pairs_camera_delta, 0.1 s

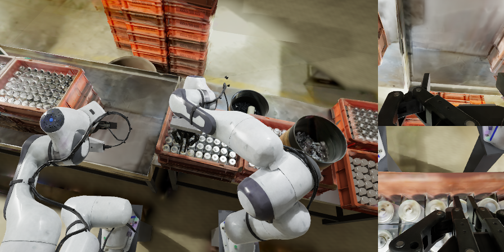R -27 108 971, -15 89 43, -97 -21 9, 14. L -376 -3 918, 2 4 100, -100 -7 3, 88. Camera 1192, 1 -49 -87

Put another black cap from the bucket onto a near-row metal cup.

R: position x=+1 y=+4 z=+7 rotation rx=-1.0 ry=+0.4 rz=-0.7 grip=-14
